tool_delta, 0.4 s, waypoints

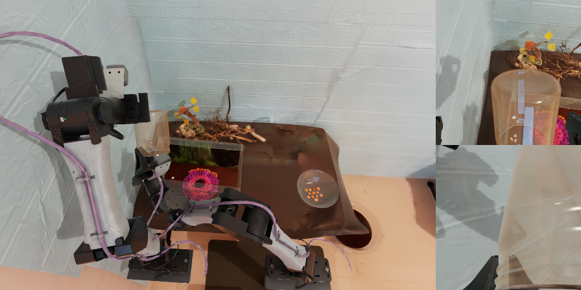R -237 607 373, -44 -43 79, 68 42 60, 8. L -235 457 416, -3 69 72, 100 -1 5, 90. Camera 914, 0 84 55, 100 0 0

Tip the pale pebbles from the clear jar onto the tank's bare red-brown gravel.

R530529514480479513496 L500500500500500500500
